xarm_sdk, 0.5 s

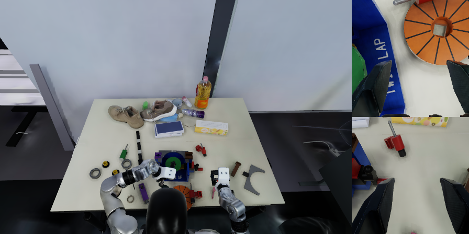R 317 -226 128, 89 9 -45, 10 -100 0, 49. L 262 7 85, -7 -59 -81, -99 16 -2, 61. Camera -84 -17 987, 66 2 -75, 7 -100 3
right.set_servo_cartesian([316.8, -225.5, 128.0, 179.4, -63.4, 6.1])
right.set_gripper_position(485)
left.set_servo_cartesian([261.7, 7.3, 85.3, -178.3, -36.2, -100.2])
left.set_gripper_position(604)

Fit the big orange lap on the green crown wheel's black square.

right.set_servo_cartesian([316.7, -225.5, 128.0, 179.6, -63.3, 6.0])
right.set_gripper_position(494)
left.set_servo_cartesian([218.4, -2.6, 71.0, -179.8, -31.6, -116.2])
left.set_gripper_position(659)
